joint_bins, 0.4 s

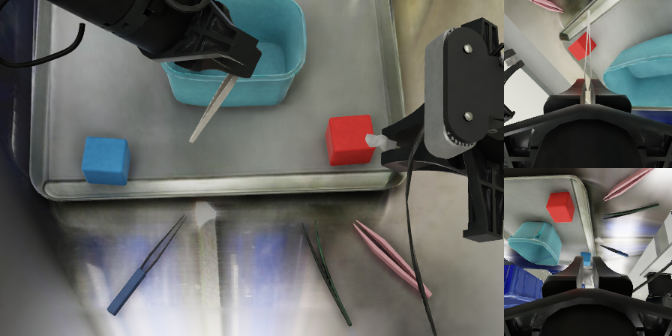R joints 10 80 -52 43 59 -97, 255 -139 143, 14 63 -77, -99 10 -10, 11. L joints -26 110 -86 -43 56 28, 337 -9 148, 2 -66 -75, 60 61 -52, 6. Camera -4 2 713, 39 -3 -92, -3 -100 3

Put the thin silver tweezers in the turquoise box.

128 128 128 128 128 127 12 122 145 93 155 142 153 0
